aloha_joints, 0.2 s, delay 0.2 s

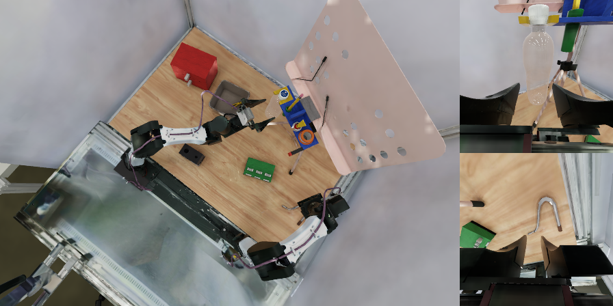R joints -24 99 75 -54 -3 3, 301 -432 87, 21 -5 -98, -46 -89 -6, 31. L joints -39 118 80 54 -10 5, 500 -54 280, 85 -46 28, -47 -88 -2, 74. Camera 170 -107 1087, 13 8 -99, 60 -80 1
[-0.682, 2.054, 1.397, 0.951, -0.174, 0.080, 0.82, -0.422, 1.721, 1.317, -0.951, -0.050, 0.058, 0.35]

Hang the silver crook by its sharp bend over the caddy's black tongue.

[-0.682, 2.057, 1.399, 0.944, -0.174, 0.079, 0.83, -0.427, 1.769, 1.288, -0.954, -0.007, 0.074, 0.34]
